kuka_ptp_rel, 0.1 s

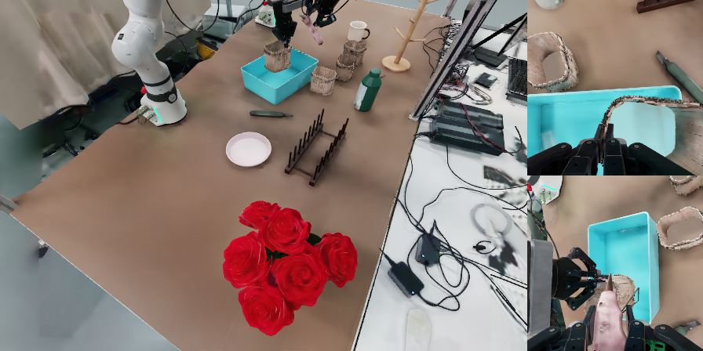R joints 21 27 6 -73 26 80 -45, 480 -145 358, -50 27 -82, 80 -22 -56, 34. L joints -49 24 -16 -102 25 138 -60, 365 -88 214, 29 -15 -94, -33 -94 4, 5. Camera 826 -1098 776, -30 50 -81, 87 49 -2

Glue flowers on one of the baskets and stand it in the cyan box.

R: GRIP(0.2)
L: PTP_REL {A1 -0.53, A2 1.57, A3 0.61, A4 0.44, A5 0.47, A6 0.08, A7 -1.71}
L: GRIP(0.1)
